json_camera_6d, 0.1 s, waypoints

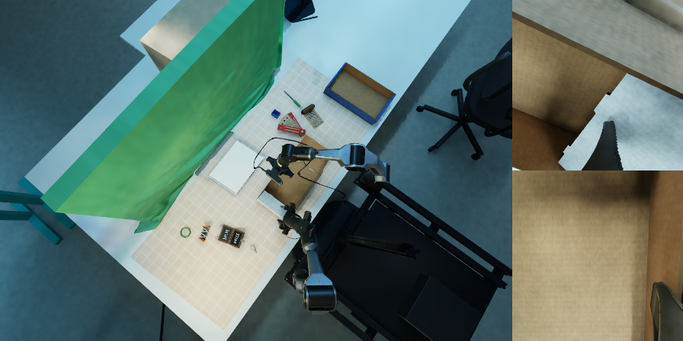R 101 12 1188, -13 37 92, -80 -59 12, 2. L 123 207 1144, -34 -12 93, -24 97 4, 61. Camera 1218, 0 -21 -98
{"right": {"position": [0.101, 0.012, 1.188], "rotation": [-0.585, 0.717, -0.379, -0.800, -0.588, 0.123], "gripper": 0.002}, "left": {"position": [0.123, 0.207, 1.144], "rotation": [0.907, 0.213, 0.363, -0.243, 0.969, 0.039], "gripper": 0.061}}

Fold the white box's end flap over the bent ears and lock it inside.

{"right": {"position": [0.109, 0.022, 1.194], "rotation": [-0.603, 0.707, -0.370, -0.793, -0.584, 0.175], "gripper": 0.000}, "left": {"position": [0.117, 0.195, 1.141], "rotation": [0.835, 0.411, 0.366, -0.467, 0.881, 0.076], "gripper": 0.049}}
